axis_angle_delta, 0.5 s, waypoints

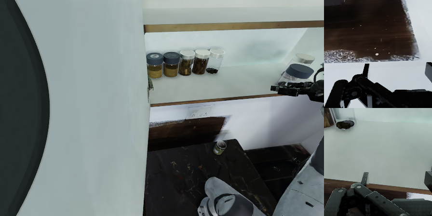R 343 -498 764, 86 20 -47, 23 -97 0, 88. L 352 364 395, 47 -2 -88, -2 100 -3, 88. Camera -86 32 1091, 69 -3 -72, -4 -100 0

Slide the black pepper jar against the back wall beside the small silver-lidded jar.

right position: -1.5 -12.6 0.9; rotation: 0.03 -0.21 0.98 4.3; gripper: 8.8
